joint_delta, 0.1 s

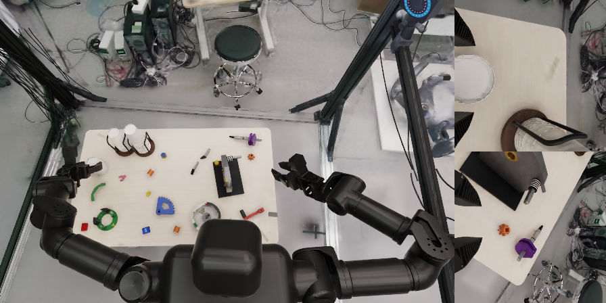R joints 30 -96 -12 -134 -85 23 -8, 410 -213 202, 54 47 -69, 64 -77 -3, 36. L joints 81 112 28 -57 107 6 -20, 487 652 60, 58 0 -81, -1 -100 -1, 74. Camera 48 -5 1288, 38 0 -93, 0 -100 -1

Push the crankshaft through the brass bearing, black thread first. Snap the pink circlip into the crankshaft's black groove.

R647389469569579330520498 L465479493473478513509501
